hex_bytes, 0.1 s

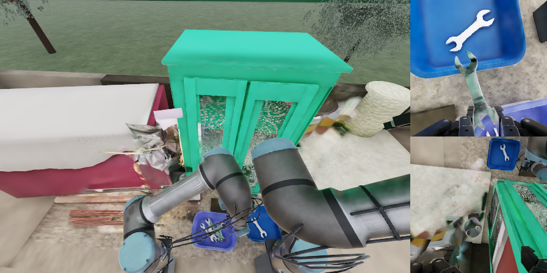R 592 331 351, 1 87 49, -100 2 -1, 88. L 233 1191 347, 1 99 -16, -25 -15 -96, 31. Camera 1327, 0 73 68, 100 0 0

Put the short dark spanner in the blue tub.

8008008008008008000008F67C985D7D980B801FF3
